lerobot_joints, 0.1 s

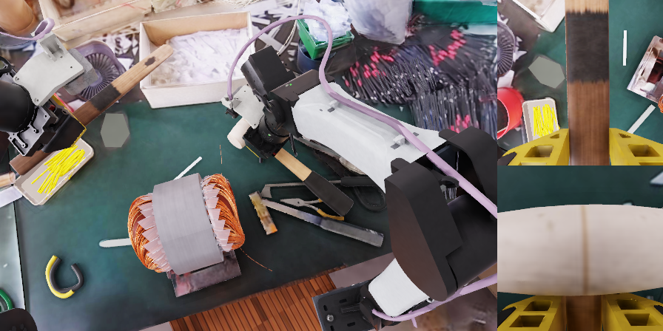R joints 15 103 67 -40 -6 -19, 352 -119 44, 20 15 -97, 58 -82 -1, 22. L joints -1 108 117 -88 18 57, 377 170 239, 18 -31 -93, -87 -49 0, 26. Camera 95 -18 699, 31 -9 -95, -27 -96 0
{"right_j1.pos": 15.0, "right_j2.pos": 103.4, "right_j3.pos": 66.7, "right_j4.pos": -39.9, "right_j5.pos": -5.6, "right_j6.pos": -19.4, "right_grip.pos": 23, "left_j1.pos": -1.2, "left_j2.pos": 107.8, "left_j3.pos": 116.6, "left_j4.pos": -87.6, "left_j5.pos": 17.9, "left_j6.pos": 57.4, "left_grip.pos": 27}

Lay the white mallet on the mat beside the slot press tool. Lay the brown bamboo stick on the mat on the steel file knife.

{"right_j1.pos": 14.9, "right_j2.pos": 105.5, "right_j3.pos": 63.2, "right_j4.pos": -30.1, "right_j5.pos": -6.8, "right_j6.pos": -18.8, "right_grip.pos": 0, "left_j1.pos": -2.2, "left_j2.pos": 105.7, "left_j3.pos": 112.7, "left_j4.pos": -86.8, "left_j5.pos": 17.9, "left_j6.pos": 57.6, "left_grip.pos": 0}
